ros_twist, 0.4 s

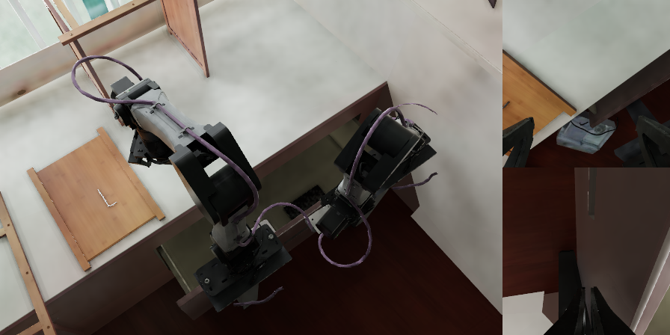R -4 -74 -133, 20 -8 -98, 98 3 20, 4. L 259 260 133, -4 -1 -100, -66 -75 3, 84. Camera -205 355 1013, 35 -25 -90, -58 -81 0

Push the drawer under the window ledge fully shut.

right_twist: {linear: {x: -0.001, y: -0.003, z: -0.020}, angular: {x: -0.01, y: -0.01, z: 0.01}}
right_gripper: {position: 0.003}
left_twist: {linear: {x: 0.000, y: 0.000, z: 0.000}, angular: {x: 0.00, y: 0.00, z: 0.00}}
left_gripper: {position: 0.085}
